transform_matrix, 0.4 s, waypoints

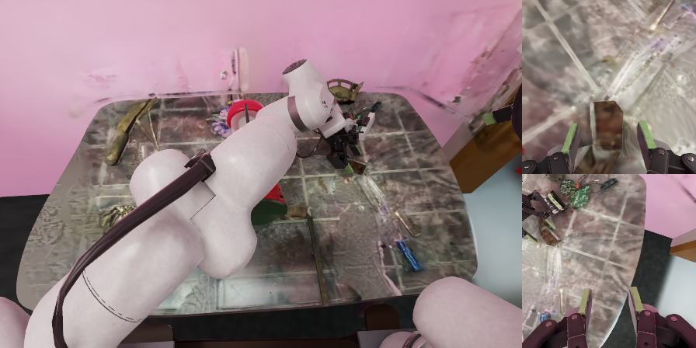R 459 -538 307, 39 16 -91, 38 -92 0, 45. L 523 -300 37, -33 -55 -77, -86 50 0, 66. Camera 5 9 855, 51 -4 -86, -5 -100 1
right matrix: 0.838 0.384 0.387 0.459 0.351 -0.923 0.157 -0.538 0.417 0.004 -0.909 0.307; gripper: 0.045
left matrix: -0.382 -0.865 -0.327 0.523 -0.663 0.502 -0.555 -0.300 0.644 0.005 -0.765 0.037; gripper: 0.066

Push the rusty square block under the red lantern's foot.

right gripper: 0.046
left matrix: -0.376 -0.872 -0.314 0.522 -0.666 0.490 -0.562 -0.308 0.644 -0.002 -0.765 0.019
